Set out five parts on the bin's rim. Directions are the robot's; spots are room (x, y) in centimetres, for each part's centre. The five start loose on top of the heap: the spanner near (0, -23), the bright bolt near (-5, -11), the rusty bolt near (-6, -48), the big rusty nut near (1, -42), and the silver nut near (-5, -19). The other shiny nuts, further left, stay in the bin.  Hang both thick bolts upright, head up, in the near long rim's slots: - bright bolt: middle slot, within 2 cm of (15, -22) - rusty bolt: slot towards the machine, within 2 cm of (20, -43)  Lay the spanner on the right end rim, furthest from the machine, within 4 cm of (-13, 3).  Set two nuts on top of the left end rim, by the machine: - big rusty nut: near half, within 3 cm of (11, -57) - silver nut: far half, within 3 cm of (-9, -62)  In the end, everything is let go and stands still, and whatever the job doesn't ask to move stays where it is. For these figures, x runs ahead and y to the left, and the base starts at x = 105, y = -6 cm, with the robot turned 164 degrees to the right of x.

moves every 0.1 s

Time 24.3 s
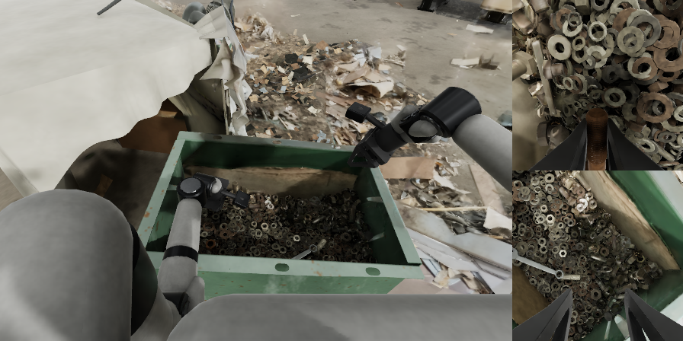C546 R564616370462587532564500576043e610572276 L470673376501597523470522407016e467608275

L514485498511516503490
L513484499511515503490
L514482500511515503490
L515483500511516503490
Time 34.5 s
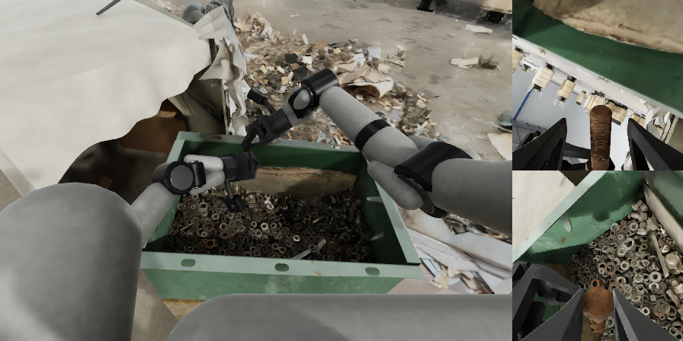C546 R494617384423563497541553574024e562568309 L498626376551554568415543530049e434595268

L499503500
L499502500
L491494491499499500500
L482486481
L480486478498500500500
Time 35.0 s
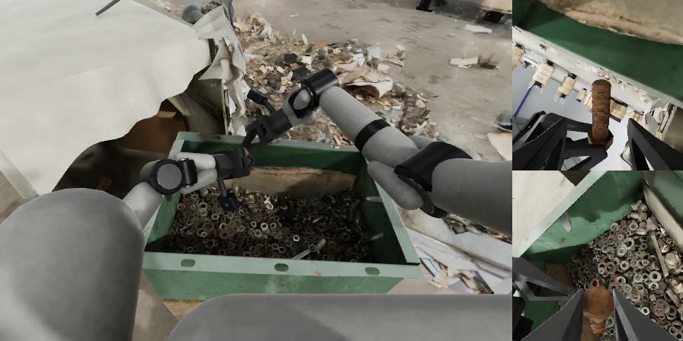C546 R494617384423563497541553574024e562568309 L494619373551552569415544530049e431593265

L476494484491498498500
L470495490486496495500
L466490498485495493500
L466492500484495493500
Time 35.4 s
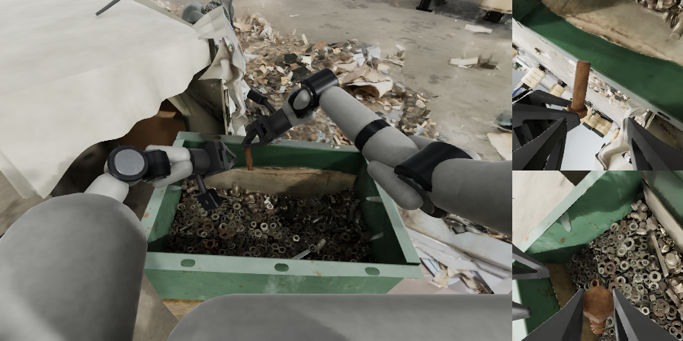C546 R494617384423563497541553574024e563569308 L482616369553560560419557515049e425589263

R497501485503498500490 L470492502486495494500
R493501471506496501490 L473490503489496495500
R492503464506495502490 L477492502490497496500
R495507464505496501490 L476493502490497496500
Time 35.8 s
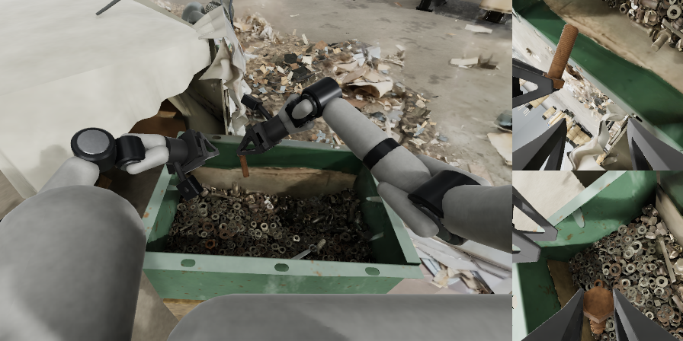C546 R490616375422563500537546581024e570577302 L472612370555565552424565500049e421583266

R496505464506496501490 L476491503489496495500
R493502465506495501490 L476491503490496496500
R491503465506495501490 L476490502490497496500
R488502464506495501490 L476492501489497495500
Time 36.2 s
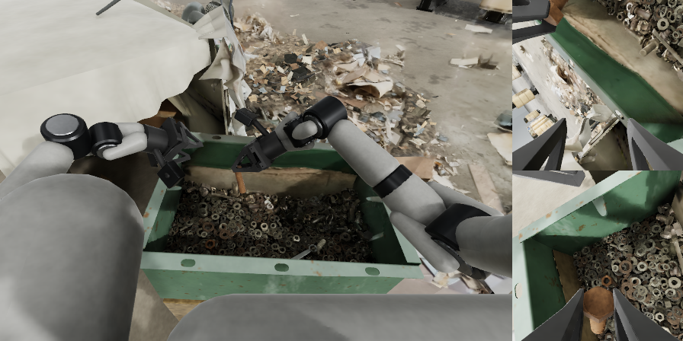C546 R487616361422562501531538587024e576586295 L463608371558567546430570485049e418575269

R488501467506495502490 L477493502490497496500
R487502467505495502490 L478490502490497496500
R487503467506495501490 L477489502489497495500
R485501469507495502490 L476489503491497496500
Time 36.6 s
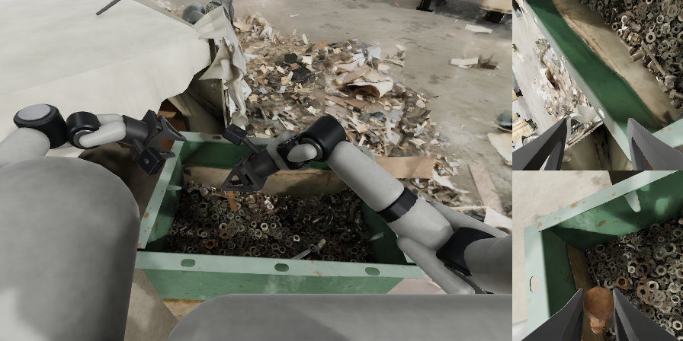C546 R482617347421561500524532592024e579591288 L453605372561569538437572470049e416566274

R484500471508495502490 L477488503491497496500
R484501471508495501490 L478488502490497495500
R484501471507495501490 L478488503491497495500
R482500473507495502490 L480486505491497494500
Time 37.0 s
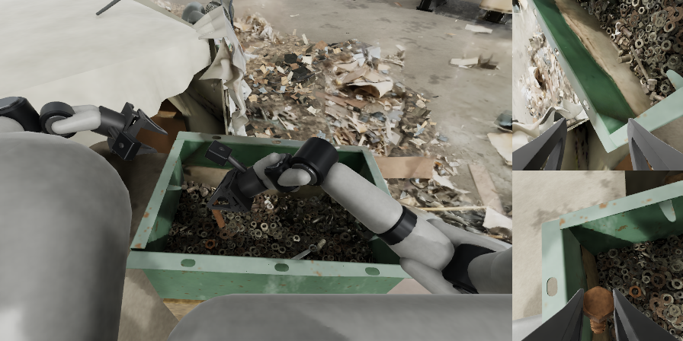C546 R475618336420560500517523596024e579594284 L443602372564570530444570456049e418557281

R480500473508496502490 L482487504490497494500
R480500472507496502490 L483486505492497495500
R480500472507495502490 L493487506497500497500
R481500476508495502490 L504493504
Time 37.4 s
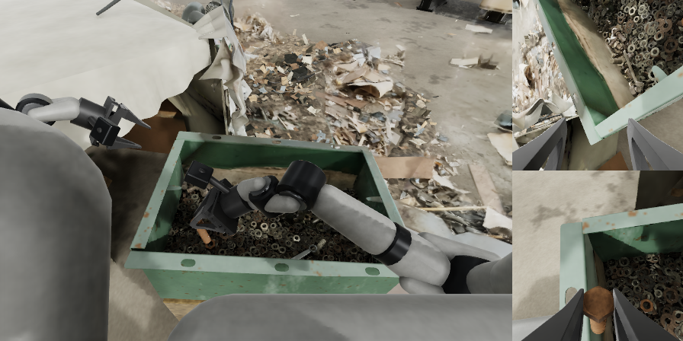C546 R468619326419559501512514598024e579595282 L435599373567570526450568446049e424551291

R482499478506496502490 L509498503e499507498
R487498485505498502490 L504501501e496509495
R489499488505498502490 L500505498
R490500489504497502490 L500507497
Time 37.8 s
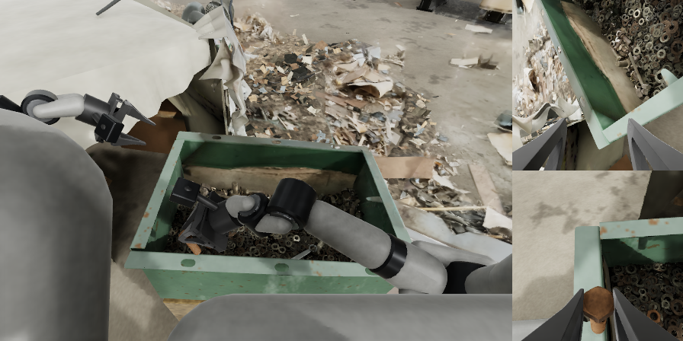C546 R463620319419558502507508599024e578596280 L438597374568569525449569448049e425552291

R491502491504497502490 L499502500
R494503495504498501490
R495505495 Le496506495
R495504495502499500490 L503500500e496507494
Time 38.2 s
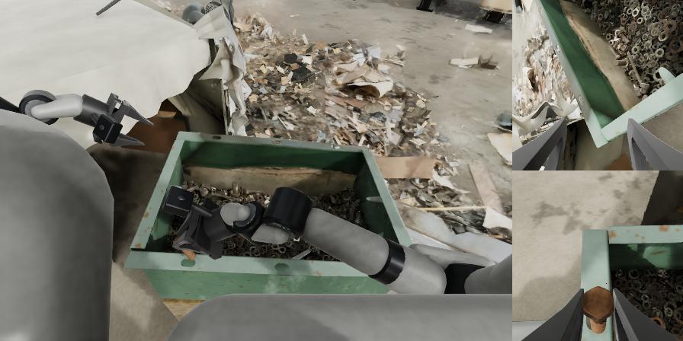C546 R460621315418558501504503600023e578597280 L437597374568569525449569448049e425553290

R494503495503498501490 L501502499
R494503495503498501490 L499503499
R496503497 L498501500
R498502498
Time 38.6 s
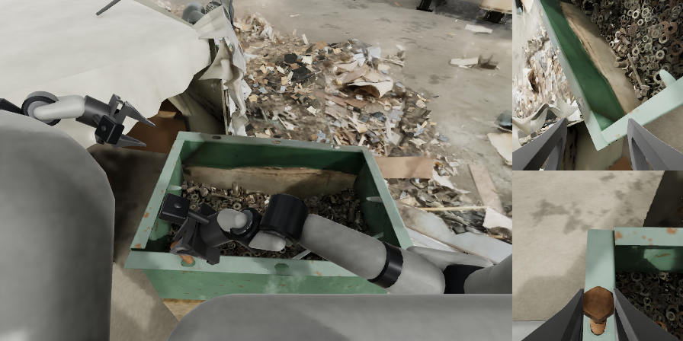C546 R459623314418557501502501600023e577597280 L438598374568569525449569448049e424554290

R498499500
R498499500
R498499500
R498499500
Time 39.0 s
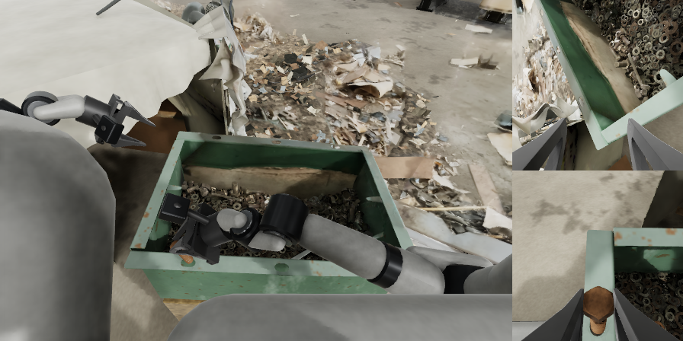C546 R459622314418557501502501600023e577597279 L438598374568569525449569448049e424554290

hold
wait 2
R500504499501500502490
R500506497501500504490
R502511497
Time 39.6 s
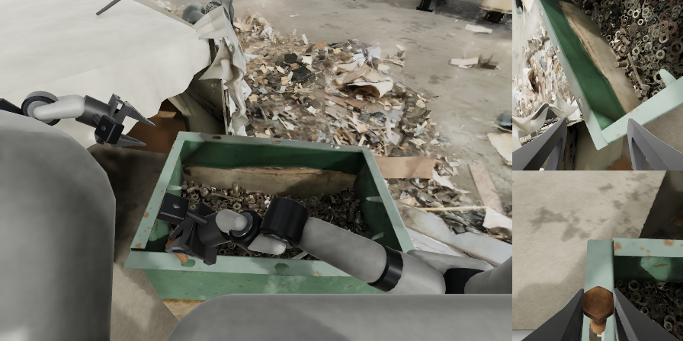C546 R457622313415553502502499600023e577597278 L438598374568569525449569448049e424554290

R504515499
R503512500
R503511500
R504512500499499502490
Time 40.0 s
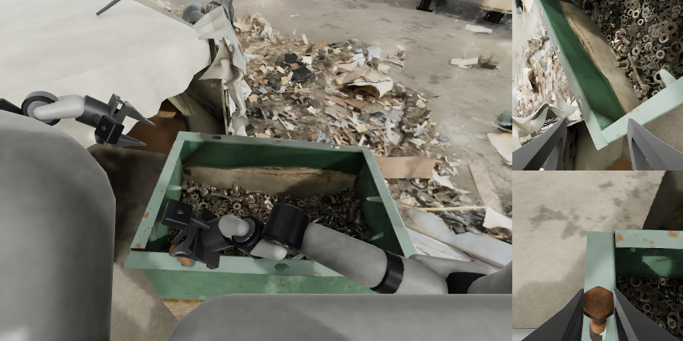C546 R458625313415552502502499600023e578598277 L438598374568569525449569448049e424554290

R505512501499499504490
R507515499499500505490
R507515500499500505490
R506515500499500505490
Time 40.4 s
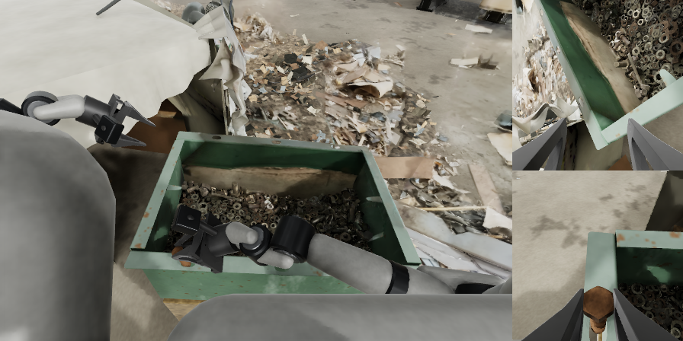C546 R459628313411545502501498600023e581599273 L438598374568569525449569448049e424554290

R506515500498500505490
R505514500499500505490
R505514499499500505490
R504514499499500504490
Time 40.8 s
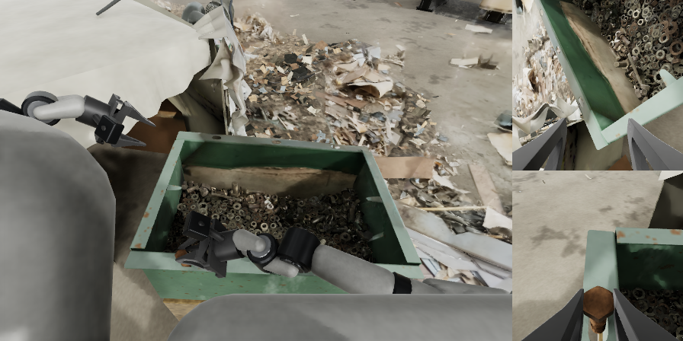C546 R459632313407537502502499600023e582601270 L438598374568569525449569448049e424554290

R503514499
R502513499
R502512499
R502511499
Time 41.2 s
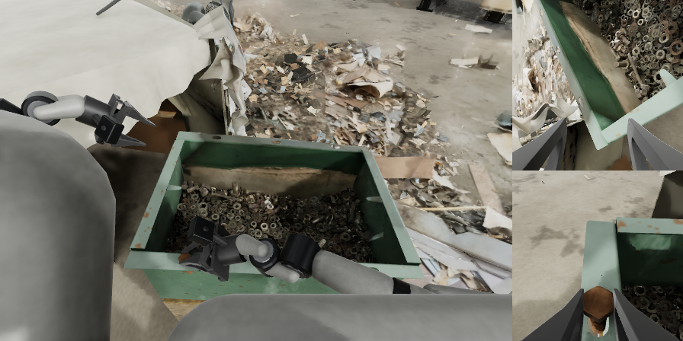C546 R460636313407537502502499600023e581602268 L438598374568569525449569448050e424554290

R501510499
R501509499
R501508499
R501506499
